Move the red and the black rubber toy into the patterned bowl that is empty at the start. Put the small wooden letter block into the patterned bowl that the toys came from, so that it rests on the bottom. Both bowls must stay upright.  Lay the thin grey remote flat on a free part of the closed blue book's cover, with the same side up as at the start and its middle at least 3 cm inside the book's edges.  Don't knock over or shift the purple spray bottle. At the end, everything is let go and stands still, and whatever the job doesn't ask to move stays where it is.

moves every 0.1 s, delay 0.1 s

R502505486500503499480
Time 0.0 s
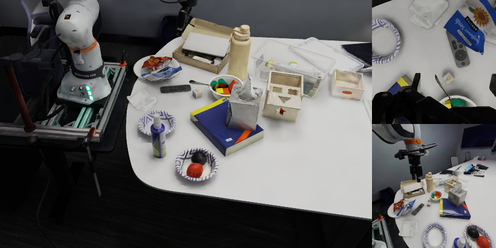C543 R495669556478597489520515597088e398563547

R503510472500506499480
R504510471500506499483
R505513464499509499493
R506515460499510498500
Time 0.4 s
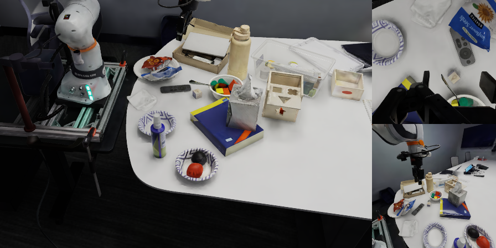C543 R496671550478597491525514596068e399563547

R506517455498512498500
R505513464498510498500
R505513463498512498500
R506514462497514497500
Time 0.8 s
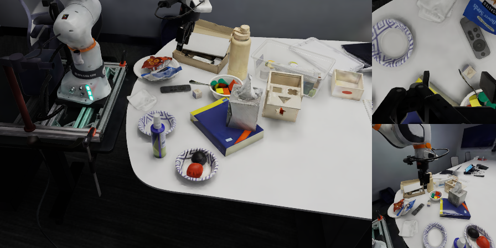C543 R497675540478597493534514593068e401563546

R506516456497517497500
R504513466498513498500
R504513464498514498500
R505514462497516497500
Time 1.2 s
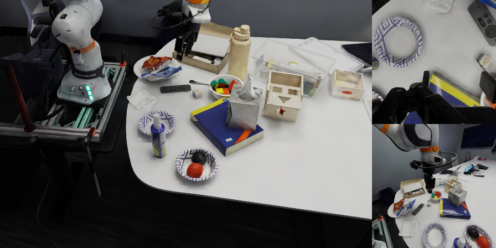C543 R498679528480598495547514587068e404562544

R506514461497517497500
R505516457497519497500
R506517454497521497500
R505516459497519498500
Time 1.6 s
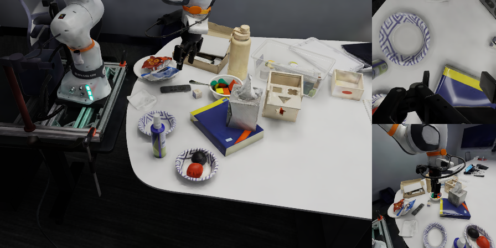C543 R500683517482598497562513577068e407562542

R506516458497519498500
R507516457497520498500
R508513461498518498500
R509513459498519498500
